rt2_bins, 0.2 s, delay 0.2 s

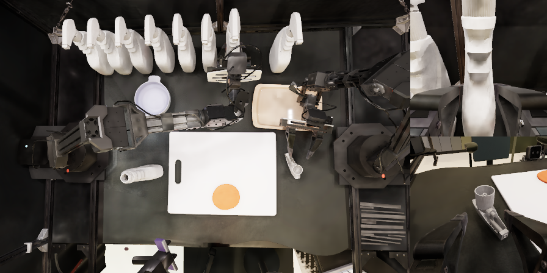R 1 -257 51, -98 15 -15, 15 99 -1, 47. L 317 -45 130, 98 1 -22, 2 -100 1, 37. Camera 2 -16 856, 7 7 -100, 1 -100 -7

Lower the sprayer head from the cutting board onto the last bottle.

0 128 128 128 128 128 128 43 128 128 123 128 128 128 255
